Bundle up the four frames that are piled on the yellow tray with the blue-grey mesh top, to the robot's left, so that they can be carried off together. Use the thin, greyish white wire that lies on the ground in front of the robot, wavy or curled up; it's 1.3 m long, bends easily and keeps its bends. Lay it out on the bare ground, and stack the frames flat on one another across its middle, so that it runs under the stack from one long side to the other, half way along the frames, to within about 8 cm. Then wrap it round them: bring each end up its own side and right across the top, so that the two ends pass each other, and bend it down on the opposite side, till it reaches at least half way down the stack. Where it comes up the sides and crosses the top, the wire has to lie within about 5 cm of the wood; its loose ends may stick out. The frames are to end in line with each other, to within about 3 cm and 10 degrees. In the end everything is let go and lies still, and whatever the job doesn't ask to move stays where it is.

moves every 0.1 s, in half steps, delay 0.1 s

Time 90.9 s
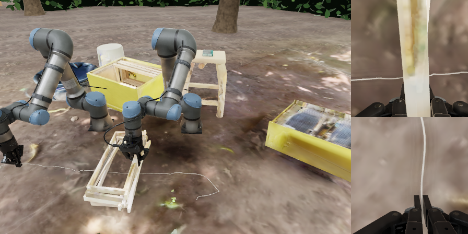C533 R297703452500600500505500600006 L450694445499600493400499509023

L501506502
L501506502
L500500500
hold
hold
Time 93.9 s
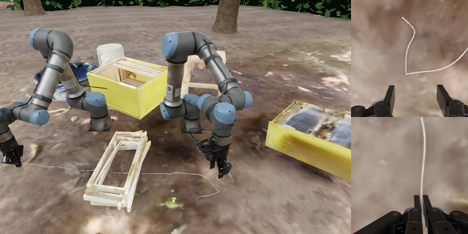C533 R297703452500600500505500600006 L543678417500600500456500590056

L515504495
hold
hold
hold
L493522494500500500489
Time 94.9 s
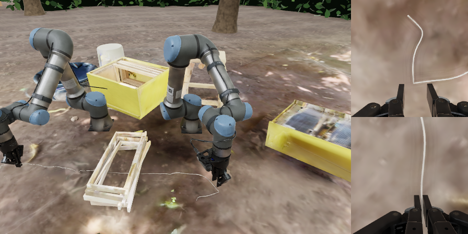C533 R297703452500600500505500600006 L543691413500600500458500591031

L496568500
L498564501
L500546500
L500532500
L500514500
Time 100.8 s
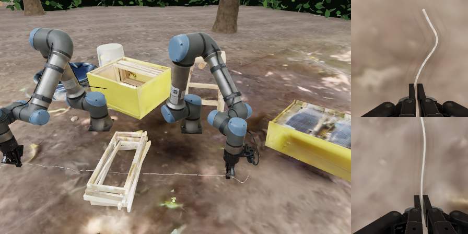C533 R297703452500600500505500600006 L563707438500600500495500400005

L509500500
L511500500
L500500500
L500500500
L498500501
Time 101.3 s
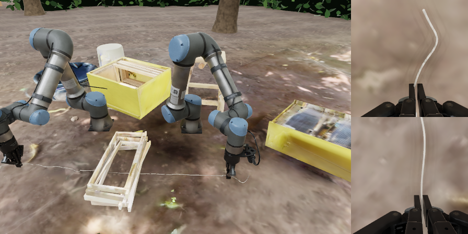C533 R297703452501600500505500600006 L563707438500600500495500400005

hold
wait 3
R500474504500498504494 L497490499
R503448507500496511494 L497478499500502500495
R511404510500492520494 L499468498
R517384514500490526494 L499468498500506500495
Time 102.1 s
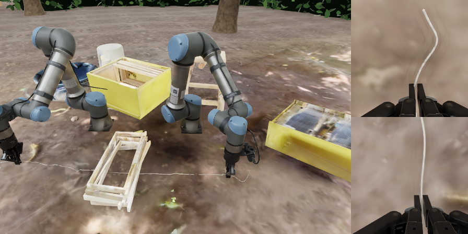C533 R297697453496600500504500600006 L563705438500600500494500400005

R531360515500488530494 L499468498
R538356516500488530494 L498468496500506500495
R551354513498488531494 L498468496
R558356512497488532494 L498468496500504500495
R569362509497488532494 L497468499500504500495
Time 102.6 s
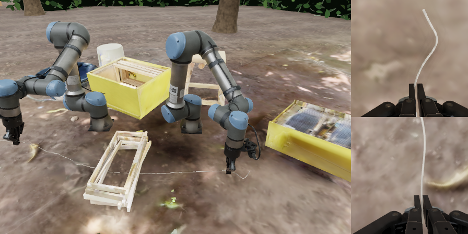C533 R305666457473596499494499600006 L562698438500600500491500400005

R576366508497488532494 L497468499
R589374505495488528494 L497470497500504500495
R596378506496488526494 L497470497500504500495
R607388499497486514494 L495470498500506500495
R611392495499486507494 L496470500
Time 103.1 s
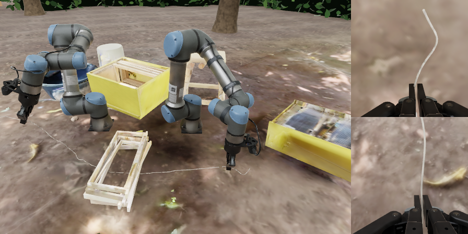C533 R324637458452587493485500599006 L561691438500600501488501401005

R621404487500478500494 L495470498500504500495
R625410482500472500494 L495472498500504500495
R633422479500464500494 L495472498
R637428479500464500494 L493472499500504500495
R641440478500462500494 L493472499500504500495
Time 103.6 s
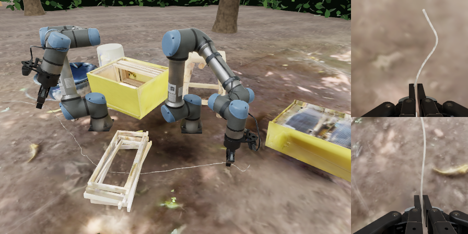C533 R352616455453586483465500594006 L560685438500600501485501401005

R645448476500464500494 L493472499500506500495
R649462477500462500494 L494474501
R651468476500464500494 L493474499498504501495
R653480475500462500494 L493474499
R655486474500462500494 L493474499500504500495
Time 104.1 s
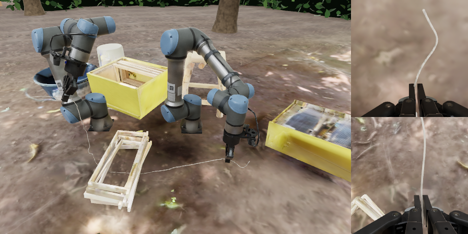C533 R386606449460586469439500579006 L558679438500600500482500402005

R654500472500458500494 L493476499
R655506470502456499494 L493476499500504500495
R652520469502454499494 L493478499
R652528469500452500494 L493476499500504500495
R646544469500448500494 L493478499
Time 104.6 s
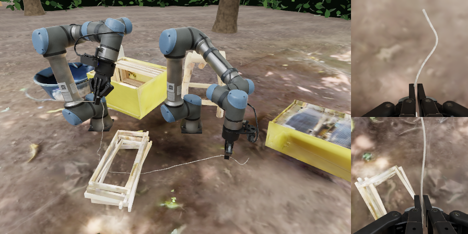C533 R421607442473587458416500554006 L557674438500600500480500402005

R643554468500448500494 L493478499500504500495
R635572470508448499494 L493480499
R631582471514448498494 L493480499500504500495
R621598471525448498494 L491482500
R614606472530448498494 L491482500500504500495
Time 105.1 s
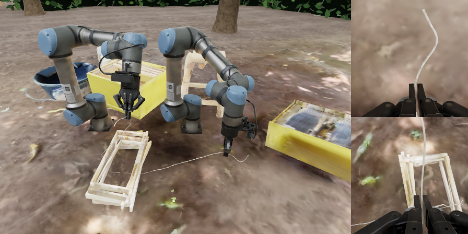C533 R452621435492589455401500516006 L555669438500600501478501403005

R601616471532448499494 L491482500
R591620473533446501494 L493482499
R577632477533446505494 L493484499500502500495
R569636483532446508494 L493484499
R554638488528450510494 L493486499500504500495
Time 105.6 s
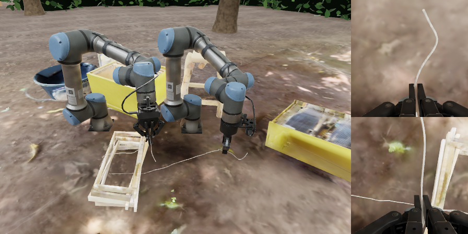C533 R473649429505598479404499474006 L553666438500600501476501403005

R542632491528452510494 L493486499
R525614493523460512494 L493486499
R515596495520466511494 L493486499
R507582497516470511494 L494488501499502498495
R506582498516470511494 L494488501
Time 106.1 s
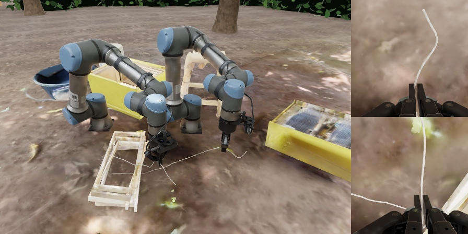C533 R481675427500600499418500443006 L552663438500600501474501403005

R499578498521464517494 L496490500
R493574499526458524494 L496492500499502498495
R480570500531470530494 L496492500
R470572502531486532494 L496490500
R458570503531500537494 L497494499
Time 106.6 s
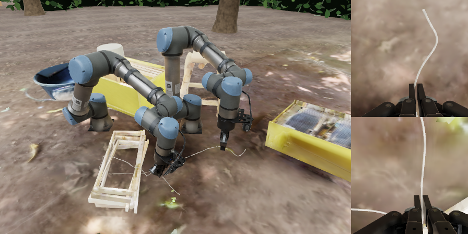C533 R479692427481597516435500424006 L551661438501600500473500404005

R451566504531500537494 L497492499499502498495
R450546504528500534494 L497494499
R449530503526500530494 L497494499
R468512501516500517494
R485506500508500508494
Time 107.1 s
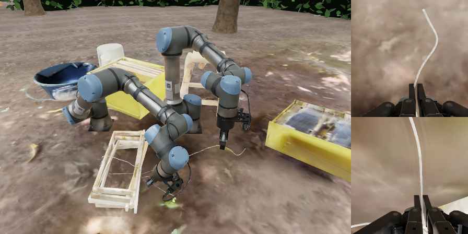C533 R468703427458583536435500424006 L550660438502600500472500404005

hold
hold
hold
R500500500500500500526
R500500500500500500526
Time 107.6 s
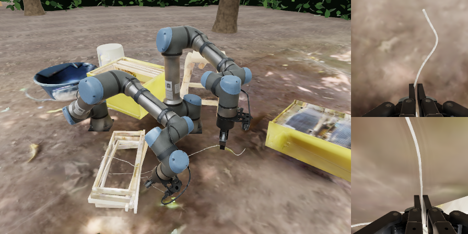C533 R467703427456582537435500424006 L550660438502600500472500404005

R504478498491500489526
R508458494481500478515
R513416490468502462500
R518392486460502454500
R513362494463506460500
